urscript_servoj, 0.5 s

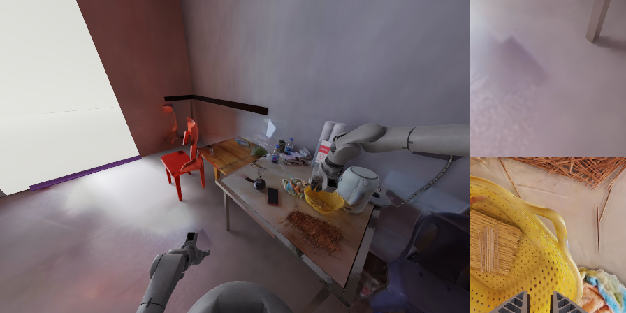R joints 62 -68 -129 -93 -36 34 47, 585 -415 139, 34 -12 -94, 33 94 0, 14. L joints 68 1 0 -103 1 55 -1, 430 234 -187, 50 1 -87, -2 -100 -2, 119. Base. Camera 40 25 661, 87 0 -50, 0 -100 0
servoj([1.0749, -1.1838, -2.2601, -1.6156, -0.6284, 0.5877, 0.8160]) # right
rq_move(225) # right
servoj([1.1809, 0.0136, 0.0066, -1.7946, 0.0154, 0.9661, -0.0115]) # left
rq_move(2) # left
set_base([0.000, 0.000, 0.0000])

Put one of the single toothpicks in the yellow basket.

servoj([0.9318, -1.2706, -2.2694, -2.0610, -0.9876, 0.1529, 0.8651]) # right
set_base([0.000, 0.000, -0.0002])
